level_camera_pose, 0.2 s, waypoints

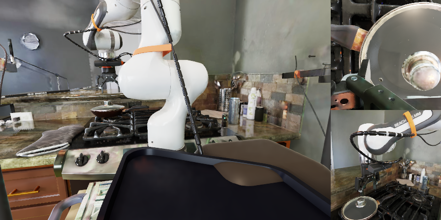R -316 99 993, 4 100 -3, -97 3 -22, 88. Camera 295, 0 20 98, 100 2 0
R421525498504600497403503478088

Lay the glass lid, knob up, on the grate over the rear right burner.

R416527503502600498402502481088
